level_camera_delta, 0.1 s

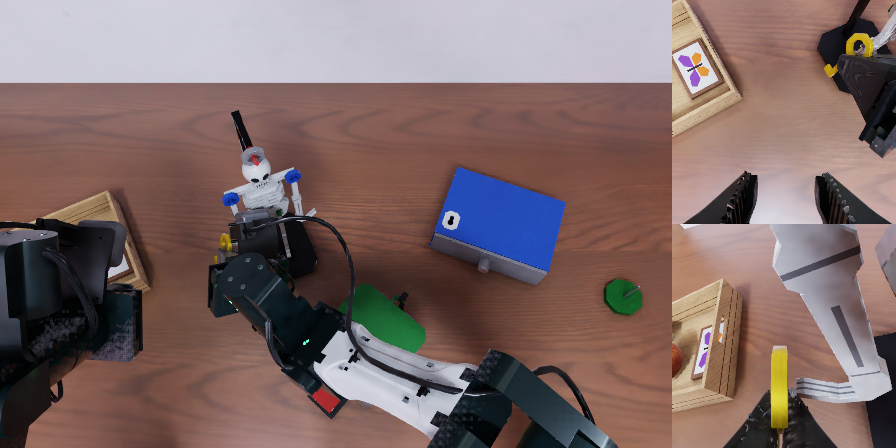R -164 679 287, -57 45 69, 81 45 38, 4. L -241 550 183, 3 82 57, 100 0 -6, 23. Camera 803, -1 90 44, 100 1 0

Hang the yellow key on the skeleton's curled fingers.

R504502501500500500496 L500500500500500500499
